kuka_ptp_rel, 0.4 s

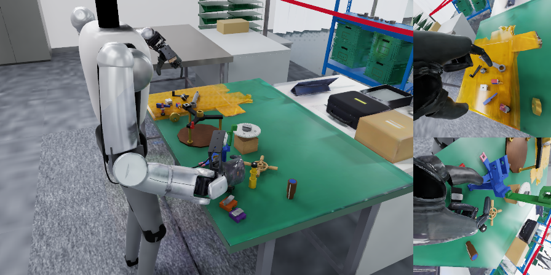R joints 7 -24 -5 -75 3 24 -27, 330 -326 106, 25 91 -34, 97 -26 0, 29, tips 70 133 65, 40 135 144, 26 99 68, 2 107 71, -20 113 68. L joints -28 51 -25 -99 1 -52 25, 379 342 195, -22 -21 -95, -92 36 13, 96, tips 66 -97 113, 1 -168 154, -8 -97 68, -29 -99 69, -49 -97 67. Camera -161 -1176 768, 38 77 -51, 90 -44 0

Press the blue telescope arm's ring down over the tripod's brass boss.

R: PTP_REL {A1 -0.64, A2 1.49, A3 1.08, A4 0.15, A5 1.16, A6 -1.19, A7 0.39}
R: GRIP(27.4)
